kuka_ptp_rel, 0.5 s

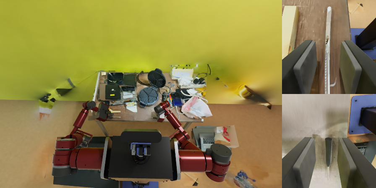R joints 142 -117 65 42 10 -93 -47, 440 -155 35, 2 14 -99, -100 10 -1, 24. L joints -110 -80 110 -78 -54 82 75, 442 286 29, 0 -65 -76, -100 0 0, 24. Camera -125 0 1342, 53 1 -85, 2 -100 0

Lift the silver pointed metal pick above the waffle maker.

R: PTP_REL {A1 -0.09, A2 0.00, A3 -0.17, A4 -3.11, A5 0.05, A6 3.13, A7 -0.43}
R: GRIP(21.9)
L: PTP_REL {A1 -1.02, A2 1.20, A3 -0.56, A4 -8.28, A5 -0.79, A6 5.92, A7 -6.66}
L: GRIP(24.2)
